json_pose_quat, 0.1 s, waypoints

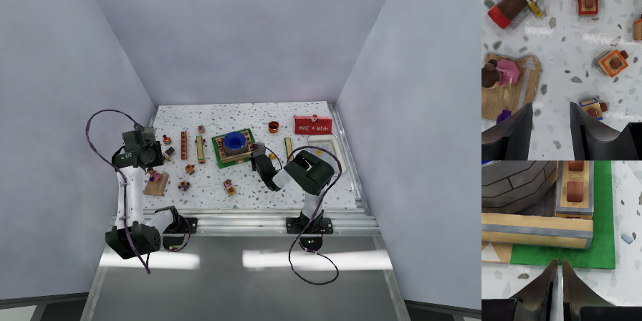R 338 -63 38, 89 32 -33, 34 -94 -1, 3. L 236 357 200, 64 11 -76, 15 -99 -2, 28. Camera -208 -47 932, 51 5 -86, 1 -100 -5
{"right": {"position": [0.338, -0.063, 0.038], "rotation": [0.102, -0.802, -0.138, -0.572], "gripper": 0.003}, "left": {"position": [0.236, 0.357, 0.200], "rotation": [0.034, -0.935, -0.068, -0.347], "gripper": 0.028}}

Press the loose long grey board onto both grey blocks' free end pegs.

{"right": {"position": [0.340, -0.061, 0.033], "rotation": [0.103, -0.802, -0.147, -0.569], "gripper": 0.004}, "left": {"position": [0.236, 0.358, 0.200], "rotation": [0.032, -0.935, -0.063, -0.347]}}
